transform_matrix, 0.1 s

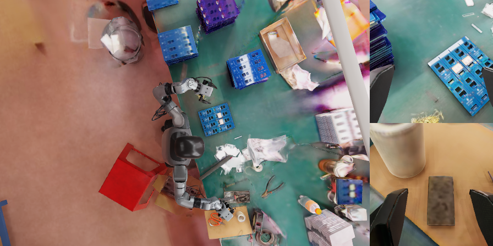R 294 -407 34, 57 -53 -63, -67 -74 1, 57. L 152 283 238, 75 -28 -59, -35 -94 1, 82. Camera 84 116 2019, -4 1 -100, 100 5 -4
right matrix: 0.472 -0.672 0.571 0.294 -0.414 -0.741 -0.529 -0.407 0.778 0.014 -0.628 0.034; gripper: 0.057
left matrix: 0.559 -0.345 0.754 0.152 -0.197 -0.938 -0.284 0.283 0.805 0.010 -0.593 0.238; gripper: 0.082

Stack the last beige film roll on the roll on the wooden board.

right matrix: 0.471 -0.673 0.571 0.290 -0.421 -0.740 -0.525 -0.405 0.775 0.007 -0.632 0.051; gripper: 0.074
left matrix: 0.559 -0.346 0.754 0.152 -0.198 -0.938 -0.284 0.283 0.805 0.010 -0.593 0.238
